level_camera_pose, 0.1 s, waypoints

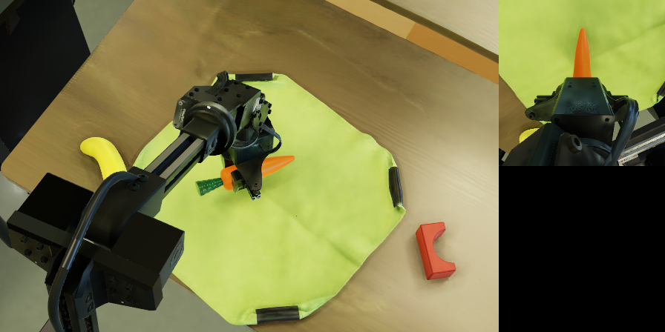R -12 788 337, -1 100 -4, 40 -3 -92, 23. Camera 846, 0 92 40, 100 0 0
R497697334499600496540497408023

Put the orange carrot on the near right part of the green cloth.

R500696319500600499539499408016
